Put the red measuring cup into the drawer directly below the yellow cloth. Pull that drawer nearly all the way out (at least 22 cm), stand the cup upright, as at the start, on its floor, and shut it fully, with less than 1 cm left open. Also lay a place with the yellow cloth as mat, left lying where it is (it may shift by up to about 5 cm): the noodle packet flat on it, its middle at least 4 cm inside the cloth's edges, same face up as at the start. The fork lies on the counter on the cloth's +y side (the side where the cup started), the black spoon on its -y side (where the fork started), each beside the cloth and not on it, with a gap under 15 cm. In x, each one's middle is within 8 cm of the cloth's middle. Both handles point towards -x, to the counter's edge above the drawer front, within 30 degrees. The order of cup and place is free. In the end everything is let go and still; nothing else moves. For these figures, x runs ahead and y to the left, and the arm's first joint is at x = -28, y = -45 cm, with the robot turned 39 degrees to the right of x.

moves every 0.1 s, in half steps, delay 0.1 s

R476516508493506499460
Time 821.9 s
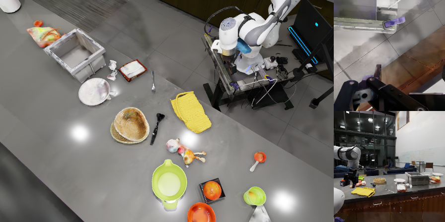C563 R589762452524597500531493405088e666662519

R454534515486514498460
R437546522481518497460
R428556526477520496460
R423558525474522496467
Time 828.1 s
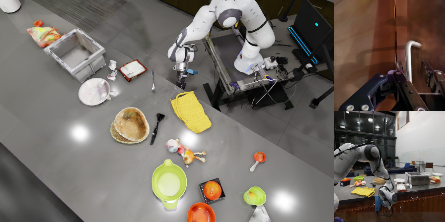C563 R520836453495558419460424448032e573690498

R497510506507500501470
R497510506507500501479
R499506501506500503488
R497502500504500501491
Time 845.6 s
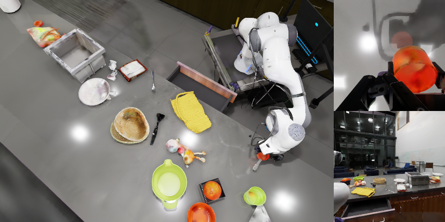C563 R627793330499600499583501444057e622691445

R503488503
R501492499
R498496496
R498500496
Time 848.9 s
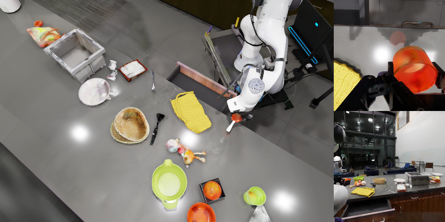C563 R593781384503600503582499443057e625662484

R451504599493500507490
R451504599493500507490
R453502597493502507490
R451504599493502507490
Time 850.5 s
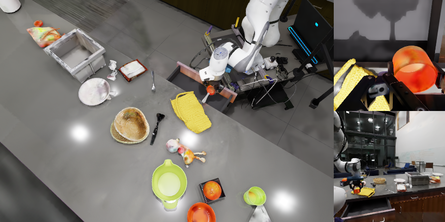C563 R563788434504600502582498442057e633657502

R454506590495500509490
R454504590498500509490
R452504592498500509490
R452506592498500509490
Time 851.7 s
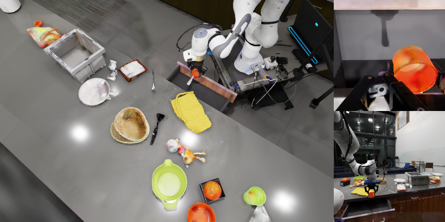C563 R543794469503600499580497440057e628657506

R478592539505496507490
R486602525503496505490
R491604516503496505490
R493602510503496505490
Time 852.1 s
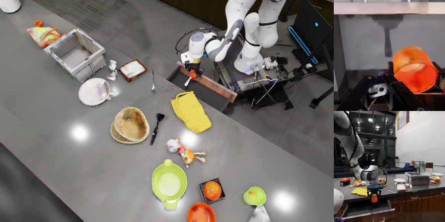C563 R541808474502600500581498441057e616660501

R493602507
R493598505
R493588502
R491570498
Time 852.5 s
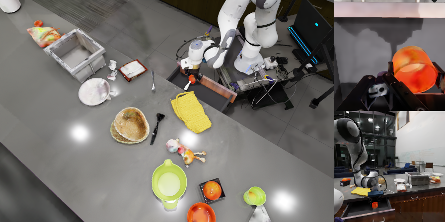C563 R541821475502600501581499441057e606664497

R490556493496500504490
R488546492496500504490
R488538495497500506490
R490532496497500506490
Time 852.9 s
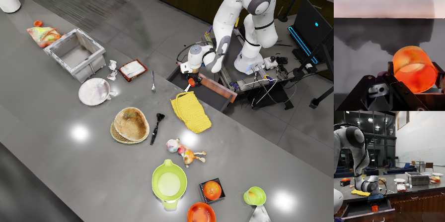C563 R541830475503600501581499441057e598669493

R491526495497500506490
R493520496497500506490
R493518496497500506490
R494516495497500506490
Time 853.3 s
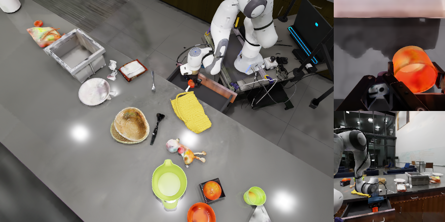C563 R541835475502600502581499441057e594672492

R494518495496500504490
R494514495496500504490
R494508495496500504490
R493504496497500506490
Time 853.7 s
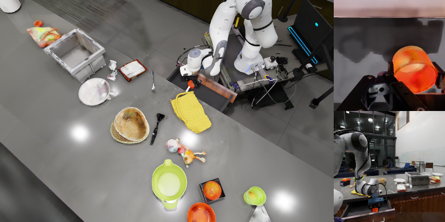C563 R541837475503600502581499441057e592674491

R494500495496498507528
R494498495496498507528
R496498496497498506528
R501498499497500503520
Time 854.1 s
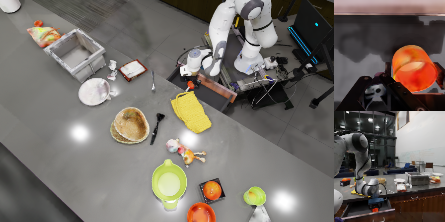C563 R540837475501600501581499442068e591674491

R504500501499500501512
R504500501
R506500503
R504498501
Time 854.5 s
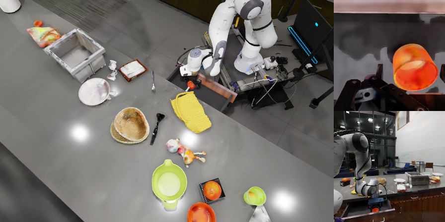C563 R540837475500600500581500442084e591674491

hold
hold
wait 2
R500454500
R500412500
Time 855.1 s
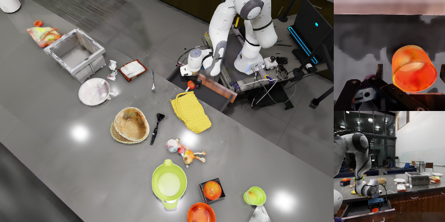C563 R540837475500600500581500442084e593672493

R509370514494504497500
R521340530488510495500
R537350555481514491460
R551370572477518490460
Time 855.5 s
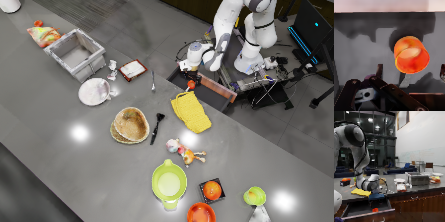C563 R539820477501600495579496438081e604665498

R561416585472518489460
R564452584472518489460
R564478582472518489460
R559490578471518487460
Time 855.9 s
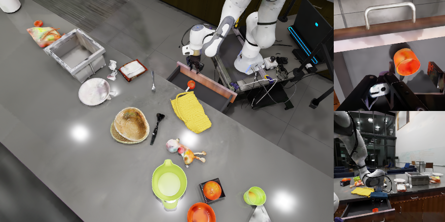C563 R545811489503598483572486432049e617659506

R555492576471518487460
R548492573471518487465
R545494570470518489474
R543498569467520489483
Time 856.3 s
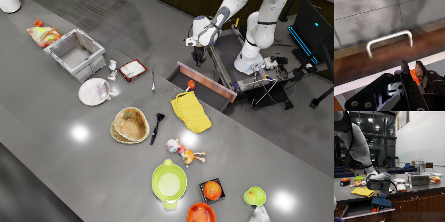C563 R553812502507595470564473428013e620658510

R539516562470518492492
R533536556474514493500
R523564540483508492500
R517584526490504493500
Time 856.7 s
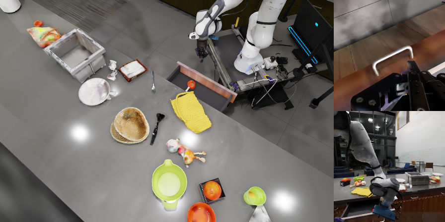C563 R560816513505590456556461427000e616660514

R504598514495500493500
R494606513498498493500
R485608508
R479608503
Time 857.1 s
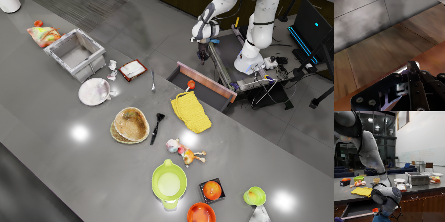C563 R563828513506588453555458428000e602665515

R467586486
R456562471
R445538459
R439520454
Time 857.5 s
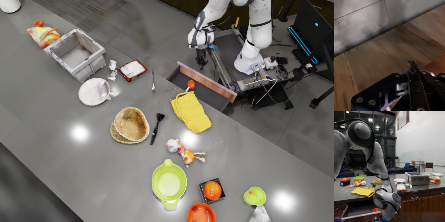C563 R561837510508588453555457428000e591672514

R436512442
R431508433
R429506423
R422504414
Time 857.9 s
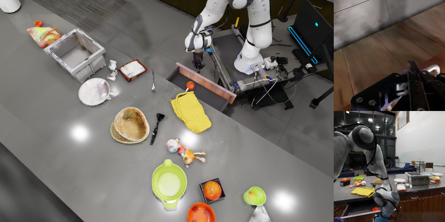C563 R554839502508588453557457429000e588674511

R419504408
R419504411501506499500
R419504411501506499500
R420506412501506499500
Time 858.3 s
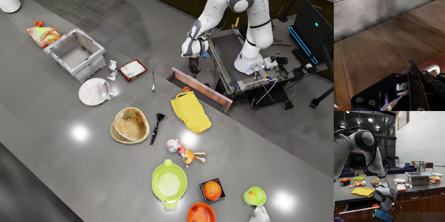C563 R546838491508588454557458429000e586675507

R422506414501506499500
R423508412500506497500
R422508411500506497500
R422508411501506496500
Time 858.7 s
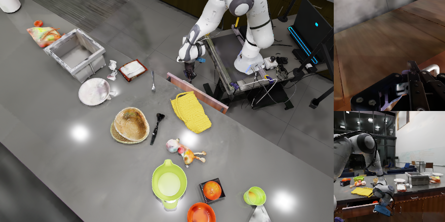C563 R536838478508588453557458430000e584678502

R425508416503506497500
R431508424503504497500
R439508437
R455508457
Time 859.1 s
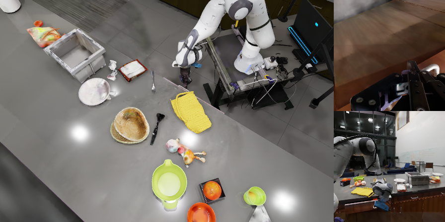C563 R528838467507588452556457429000e582680498

R463510467504502496500
R470512473504502496500
R475512474505502494500
R475512474505502494500
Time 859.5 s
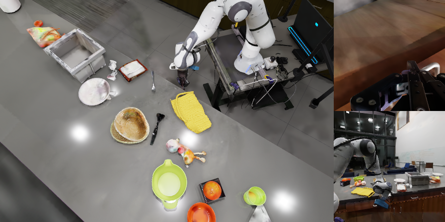C563 R525838464506587452556457429000e581682496

R476512473504502496500
R476512473504502496500
R476512473504500496500
R477512474504500496500
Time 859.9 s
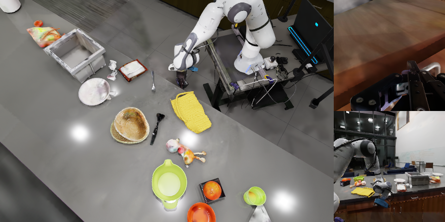C563 R523838461506587452555457429000e580683495

R481510480505500497500
R485510484504502496500
R487510488504502496500
R490510491504502496500
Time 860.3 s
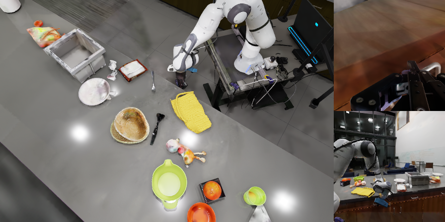C563 R521838459506587452556457429000e579683495

R490510491504500496500
R490510491504500496500
R490510491504502496500
R491506492
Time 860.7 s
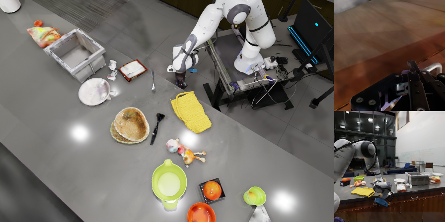C563 R521839459507588453555457429000e579684495

R491502492
R493498493
R491496495
R494496495
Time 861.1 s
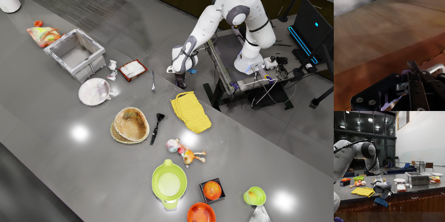C563 R521840459508588454554457428000e578685494

R494494495
R494494495
R494494495
R494494495
R494494495
R494494495
R498456514
R502418531
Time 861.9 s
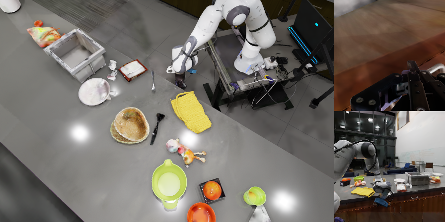C563 R521840459508589454554458427000e580684494

R508376551
R520340561
R531364549
R549364550499492499500
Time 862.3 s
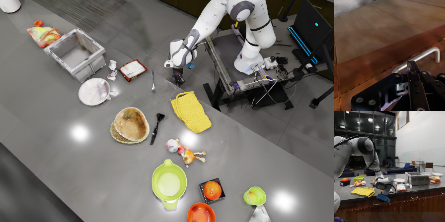C563 R515824465505589455555460427000e586677497

R561366549503484500500
R552358541509472502500
R540346530513462506500
R512354519515456508540
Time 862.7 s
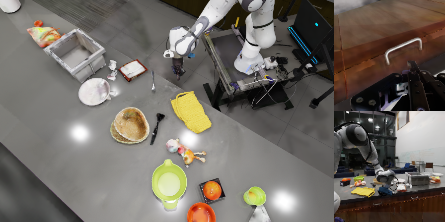C563 R515804469507591460565465432000e599667501

R485368511516454509540
R462404509515458508540
R447438511514462505538
R438472512514460505530
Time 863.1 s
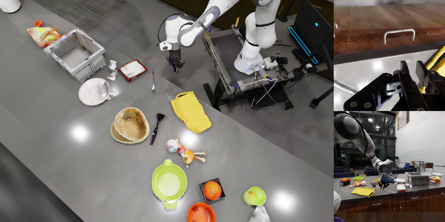C563 R509786469507594468579475444024e606663502

R431494514516456503521
R424514510517450505513
R418526510519446506500
R416534510519444506500
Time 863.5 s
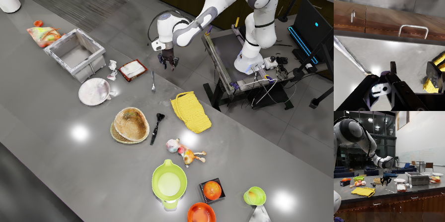C563 R497781468506597478590485458050e601666500

R414536509519442506500
R421534510517444505500
R431530511516450503500
R444526511513458501500
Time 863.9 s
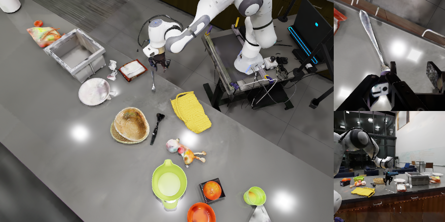C563 R482784467502600491598497483050e590673496

R467522513510468498500
R475520515508472497500
R482518517507474495500
R485518516507476495500
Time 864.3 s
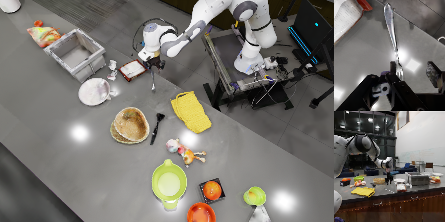C563 R475785466500600495600500493050e586678494

R490518518504478496500
R492518517504480496500
R495518517505480494500
R495518517505480494500
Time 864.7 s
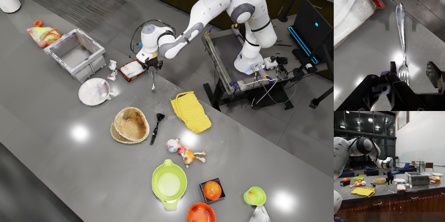C563 R471785466498600498600502500050e583680493

R495518517505482494500
R501518517504484493500
R508518518502488491500
R512516519501490493500
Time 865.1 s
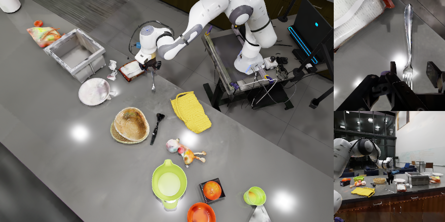C563 R468786466496600500600504505050e582682492

R517516520501490493500
R517514520501490493500
R517514520501490493500
R515514519501494493500
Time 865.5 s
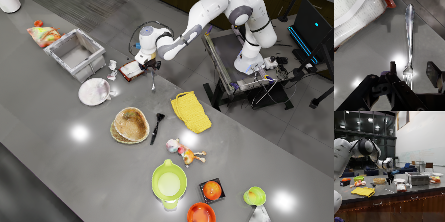C563 R469786466497600500600503507050e581682492

R512510516500496494500
R509506511
R506502503
R505500497
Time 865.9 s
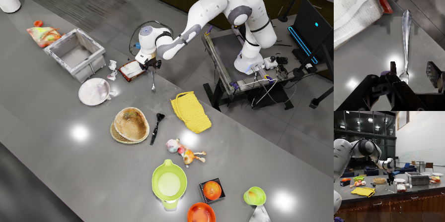C563 R470788469500600500600500509050e581683493

R504498496
R505498497
R503498500
hold
